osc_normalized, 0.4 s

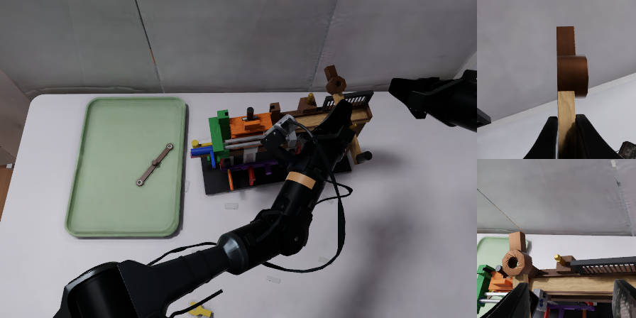R 387 -242 405, 70 47 -54, 26 -87 -42, 50. L 390 -157 341, 86 -49 14, -25 -18 95, 10. Camera 67 12 864, 41 -1 -91, -1 -100 0

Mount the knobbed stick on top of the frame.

[-0.003, 0.001, -0.004, 0.000, 0.000, 0.000, -0.03, 0.258, 0.026, -0.200, -0.267, 0.274, 0.375, 1.00]
